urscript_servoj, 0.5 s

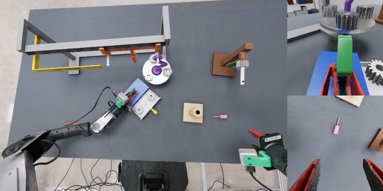R joints 40 88 -12 -23 -84 -26, 219 -351 219, 34 1 -94, 91 25 33, 51. L joints 8 136 -63 135 36 -94, 420 83 67, 72 -66 -24, -68 -74 -1, 10. Camera 304 -8 717, 15 7 -99, -2 -100 -7
servoj([0.6959, 1.5342, -0.2031, -0.3956, -1.4741, -0.4600]) # right
rq_move(123) # right
servoj([0.1394, 2.3698, -1.1041, 2.3568, 0.6248, -1.6421]) # left
rq_move(229) # left

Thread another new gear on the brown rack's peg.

servoj([0.6919, 1.5664, -0.2213, -0.4138, -1.4720, -0.4076]) # right
rq_move(122) # right
rq_move(255) # left
